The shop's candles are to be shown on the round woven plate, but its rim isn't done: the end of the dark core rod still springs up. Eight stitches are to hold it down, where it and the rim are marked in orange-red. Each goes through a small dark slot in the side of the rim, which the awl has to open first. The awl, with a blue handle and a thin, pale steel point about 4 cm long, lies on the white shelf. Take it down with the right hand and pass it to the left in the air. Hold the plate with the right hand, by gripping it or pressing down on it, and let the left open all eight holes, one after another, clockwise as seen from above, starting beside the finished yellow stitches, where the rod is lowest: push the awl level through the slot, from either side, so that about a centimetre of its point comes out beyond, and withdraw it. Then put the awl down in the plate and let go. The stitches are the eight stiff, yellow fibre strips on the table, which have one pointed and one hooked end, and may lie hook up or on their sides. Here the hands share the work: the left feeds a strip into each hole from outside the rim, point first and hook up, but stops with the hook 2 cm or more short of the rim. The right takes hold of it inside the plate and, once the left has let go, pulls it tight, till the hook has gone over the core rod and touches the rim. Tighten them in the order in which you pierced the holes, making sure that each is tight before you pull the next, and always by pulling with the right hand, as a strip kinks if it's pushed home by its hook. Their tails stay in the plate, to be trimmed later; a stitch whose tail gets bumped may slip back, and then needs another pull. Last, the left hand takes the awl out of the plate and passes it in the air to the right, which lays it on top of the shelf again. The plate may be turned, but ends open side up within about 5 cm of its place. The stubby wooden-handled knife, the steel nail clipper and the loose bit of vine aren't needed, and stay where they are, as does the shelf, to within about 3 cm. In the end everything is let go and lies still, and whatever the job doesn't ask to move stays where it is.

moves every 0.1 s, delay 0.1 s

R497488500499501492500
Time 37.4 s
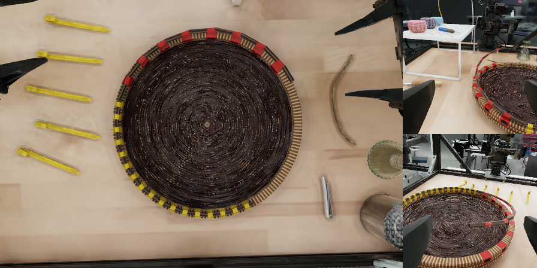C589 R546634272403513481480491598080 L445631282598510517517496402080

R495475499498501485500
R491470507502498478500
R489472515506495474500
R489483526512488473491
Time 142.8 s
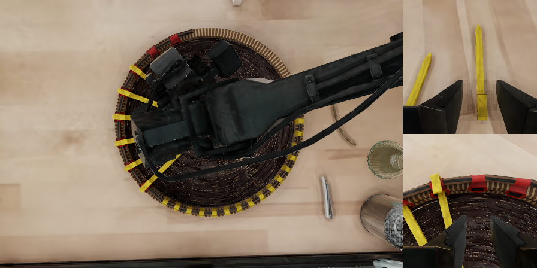C589 R485663274461578549577499564020 L441672330564577492487501401027

L500510499500500500488
L500508499500500500492
L500504500500499500480
L500502499499500500483
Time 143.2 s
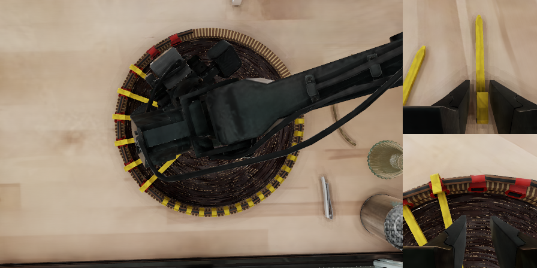C589 R485663274461578549577499564020 L441675330564577493487501401007

L499501499499500501494
L499501499500500501494
L499501500500500500494
hold
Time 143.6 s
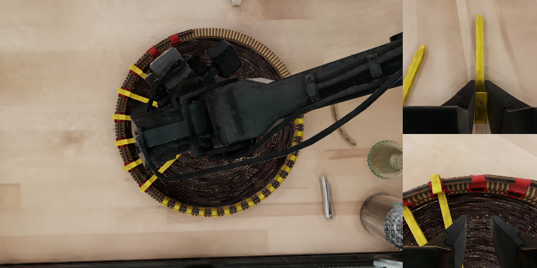C589 R485663274461578549577499564020 L441675329564577492487501401007

hold
hold
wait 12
R498503503 L500491499
R496506505 L500483499
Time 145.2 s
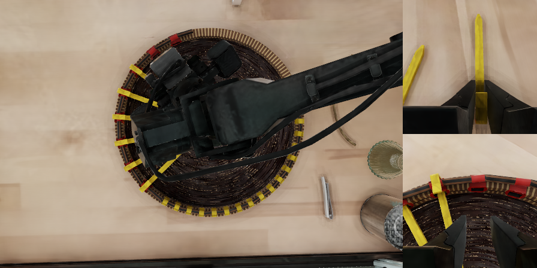C589 R485663274461578549577499564020 L441675329564577492487501401007

R494509507 L505474494500505500494
R492510509 L509472488501510500494
R491508509 L520481474501523500494
R492506509 L528492462501532500494
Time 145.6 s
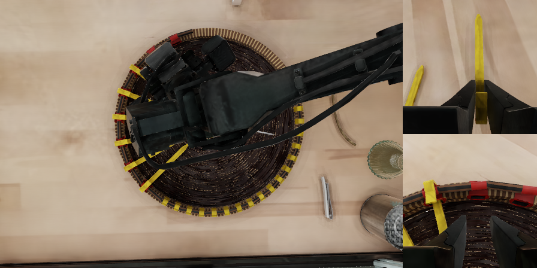C589 R482667278461578549577498564020 L445666324561577483473500404007

R494503506 L532496456500537500494
R496502504500500501500 L532497455500538500494
R497501502 L530499460500531499494
L525501466500522499494
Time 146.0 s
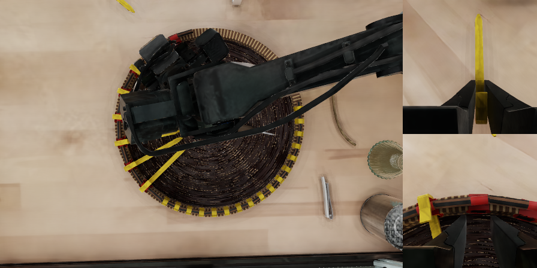C589 R480668279460578549577499564020 L457665306545577455429501430007

L518503479500510500494
L512503486500503500494
L506502495
L502501498
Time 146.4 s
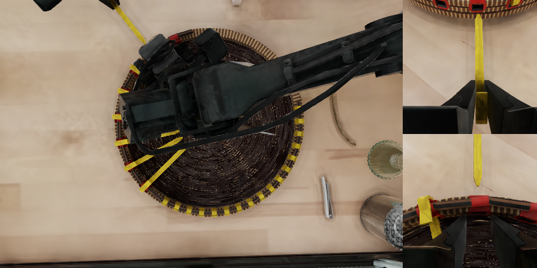C589 R480668280460578549577499564020 L463666300542577451424500435007

hold
hold
hold
hold
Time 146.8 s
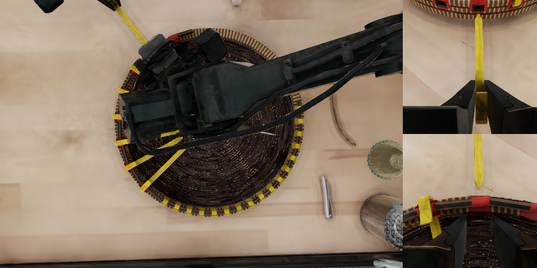C589 R480668280460578549577499564020 L462667300541577451424500435007

R500501501 L503499497
L506499493501500499493
L509500490
L509500489
L512499485
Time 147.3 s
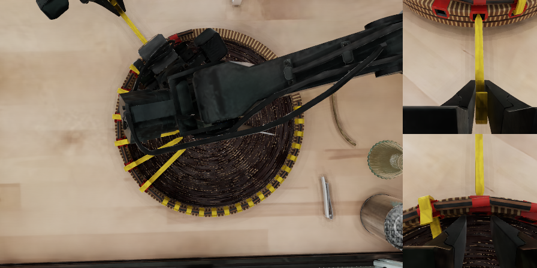C589 R480668279460578549577499564020 L465666296542577452424501435007

L514500482
L517499479
L517499479
L513500483
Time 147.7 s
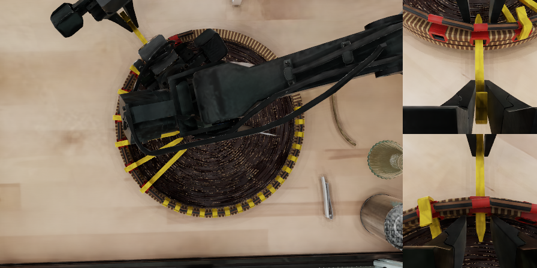C589 R480668279460578549577499564020 L472666289542577452424501436007

L511500487
R500500500500500500492 L506500494
R500499499500500500492 L503499498
R501500500500500500482
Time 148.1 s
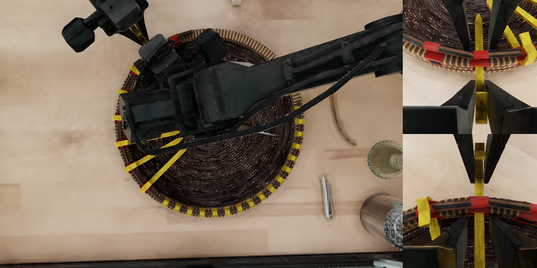C589 R480668279460578549577499564014 L474666285542577452423501436007

R500500499500500500486
R500500499500500500494
R500499499500500500494
R500500499500500500494
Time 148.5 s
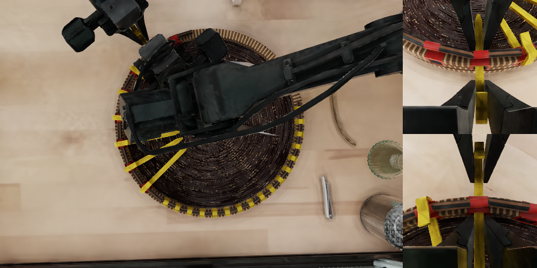C589 R480668280461578549577499564007 L474666285541577452424501436007

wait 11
L500500501500500500520
L499499500500500500520
L500497501500500500515
L499496499
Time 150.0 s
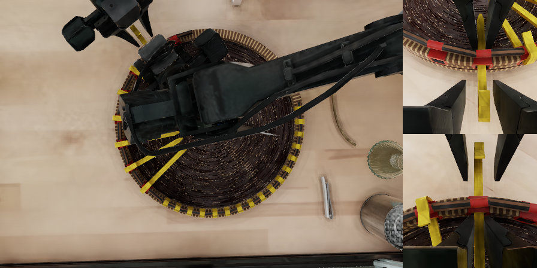C589 R480668279460578549577499564007 L474666286542577452424501435025

R503500497 L500490499
R506500494 L500485498
R510502489 L503485494499500500500
R511501488 L507488490
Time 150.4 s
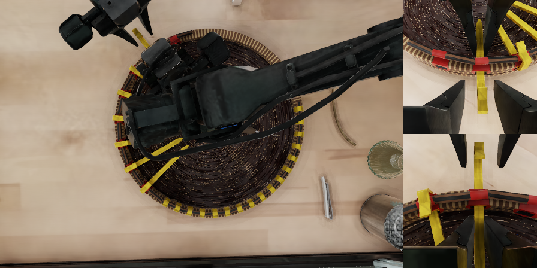C589 R481668278460578549577499564007 L475662285542577452424501436025

R509501489 L510495486
R506500493 L512499485
R504501497 L508506490
R502501500 L504511496
